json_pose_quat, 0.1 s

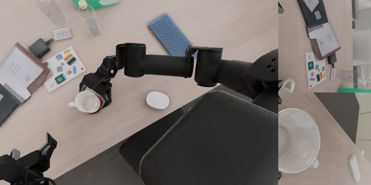R 365 128 60, -17 84 -52, 98 20 0, 106. L 357 332 207, 79 -19 -58, -25 -97 -2, 107. Camera 158 31 833, 13 -11 -99, -66 -75 0
{"right": {"position": [0.365, 0.128, 0.060], "rotation": [0.380, -0.552, -0.674, -0.310], "gripper": 0.106}, "left": {"position": [0.357, 0.332, 0.207], "rotation": [0.050, 0.880, -0.117, 0.458], "gripper": 0.107}}

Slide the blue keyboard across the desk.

{"right": {"position": [0.378, 0.089, 0.093], "rotation": [0.351, -0.524, -0.715, -0.301], "gripper": 0.107}}
